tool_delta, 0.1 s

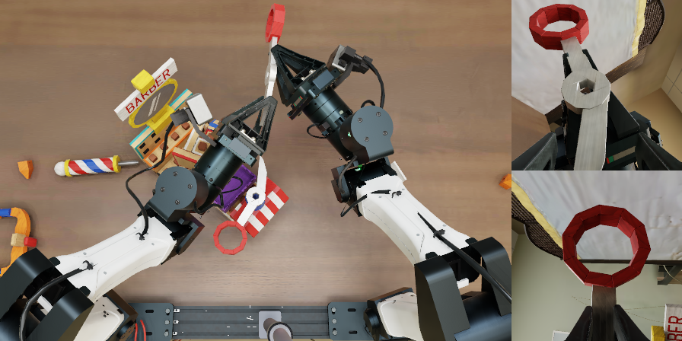R 40 585 365, -66 -21 72, -22 97 8, 15. L 20 600 290, 61 -25 75, 19 -87 -45, 51. Camera 896, 1 96 29, 100 -1 0

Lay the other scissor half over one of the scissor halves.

R500500500500500500485 L502503502499501499499
